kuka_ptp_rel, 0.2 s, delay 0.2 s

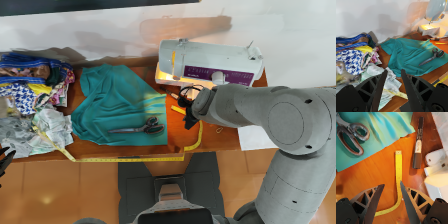R joints -138 83 104 -115 121 9 6, 372 -98 79, 14 20 -97, 86 -51 2, 35. L joints 156 -43 -170 -98 -41 24 -76, 259 502 266, 70 -42 -58, -51 -86 1, 29. Camera 176 0 929, 24 -2 -97, -9 -100 0

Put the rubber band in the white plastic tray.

R: PTP_REL {A1 4.96, A2 -4.09, A3 -6.28, A4 -6.15, A5 8.06, A6 0.75, A7 -4.03}
R: GRIP(33.8)
L: GRIP(29.2)
